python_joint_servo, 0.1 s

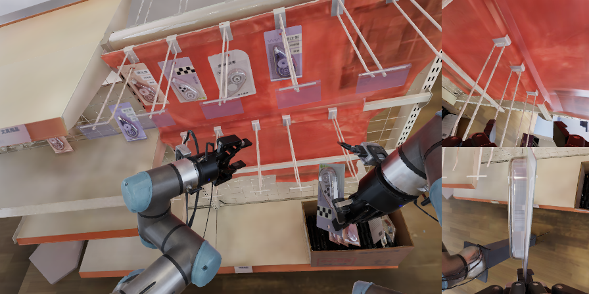R joints 71 -131 117 -58 -64 148, 202 -105 886, -11 50 -86, 11 -85 -51, 3. L joints 52 -115 140 -175 -101 98, 405 87 905, 55 -68 -49, 28 -40 87, 69. Camera -1 -4 1478, 59 21 -78, 1 -97 -26
right.servo_j([1.232, -2.286, 2.040, -1.018, -1.115, 2.586])
right.gripper.move(0.003)
left.servo_j([0.910, -2.014, 2.446, -3.047, -1.767, 1.716])
left.gripper.move(0.069)

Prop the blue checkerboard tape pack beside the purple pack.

right.gripper.move(0.000)
left.servo_j([0.644, -2.061, 2.456, -3.063, -1.700, 1.970])
left.gripper.move(0.070)
